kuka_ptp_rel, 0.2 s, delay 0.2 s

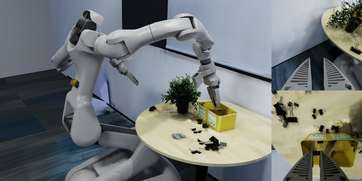R joints 45 -29 -134 -82 -11 32 56, 470 -217 143, 25 -18 -95, 14 98 -15, 22. L joints 103 42 -43 -135 -22 71 -47, 277 394 112, 59 -26 -76, -40 -92 0, 40. Base. Camera -652 -1493 819, 41 84 -34, 90 -44 0

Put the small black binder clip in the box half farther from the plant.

R: PTP_REL {A1 -0.06, A2 0.11, A3 -0.09, A4 0.10, A5 -0.12, A6 0.16, A7 -0.19}
R: GRIP(19.1)
L: GRIP(40.3)
